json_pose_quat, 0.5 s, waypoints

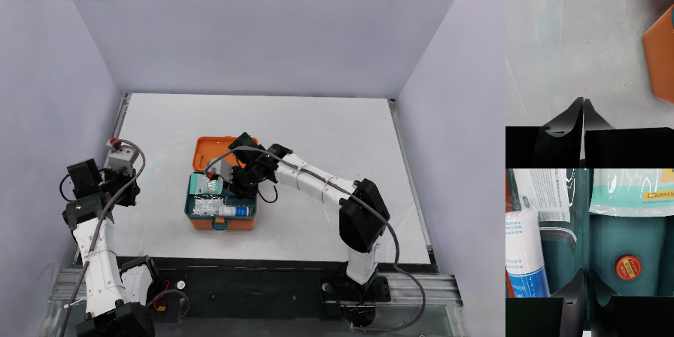R 247 49 127, -1 55 -83, 100 -1 -2, 2. L 229 338 196, 74 -16 -65, -22 -98 0, 0. Camera -165 0 978, 51 1 -86, 2 -100 0
{"right": {"position": [0.247, 0.049, 0.127], "rotation": [0.209, -0.682, -0.671, -0.200], "gripper": 0.002}, "left": {"position": [0.229, 0.338, 0.196], "rotation": [0.046, 0.904, -0.098, 0.413], "gripper": 0.000}}

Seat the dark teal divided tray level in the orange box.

{"right": {"position": [0.253, 0.054, 0.124], "rotation": [0.203, -0.678, -0.676, -0.204], "gripper": 0.000}}
